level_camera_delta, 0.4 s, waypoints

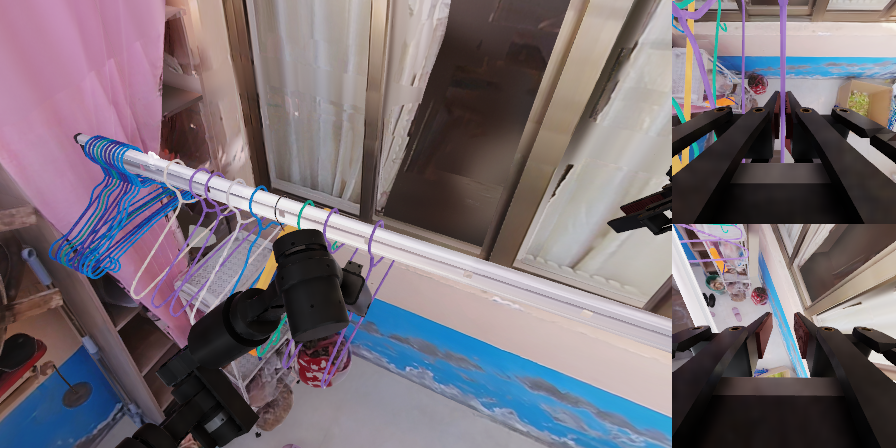R 454 420 464, -14 84 53, 72 -28 63, 28. L 37 635 446, 21 89 41, 89 0 -46, 5. Camera 2086, 0 68 73, 100 0 0

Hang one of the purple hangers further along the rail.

R500500500500500500499 L502486499502500500495
